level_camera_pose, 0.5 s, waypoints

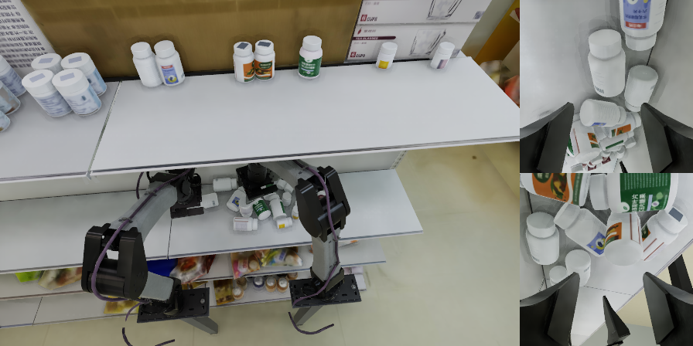R -58 787 469, -6 100 5, 37 7 -93, 68. L -218 808 458, -12 93 34, -15 -36 92, 72. Camera 911, -1 82 57, 100 1 0
R486697367494600505537507407068 L445702364488593534485464592072

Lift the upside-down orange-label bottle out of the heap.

R486699364495600499535500406068 L447708368492594532478466592071
